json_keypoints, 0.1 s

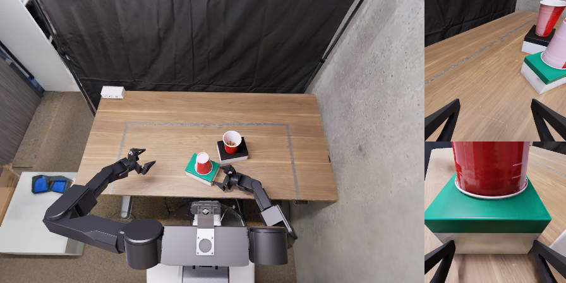R 404 -45 43, 39 85 -35, 91 -42 1, 91. L 451 320 180, 63 -68 -38, -74 -68 -1, 88. Camera -81 -23 1340, 47 1 -88, 2 -100 0
{"right": {"points": [356.6, -146.7, 85.0, 353.2, -21.5, 42.4, 454.5, -68.0, 43.5]}, "left": {"points": [375.3, 401.0, 224.6, 411.4, 283.1, 178.9, 490.5, 355.9, 180.1]}}

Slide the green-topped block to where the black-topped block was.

{"right": {"points": [353.3, -111.7, 85.0, 353.5, 14.5, 45.8, 452.9, -34.3, 45.6]}, "left": {"points": [372.0, 399.4, 221.7, 406.1, 280.5, 176.7, 486.6, 353.0, 176.5]}}
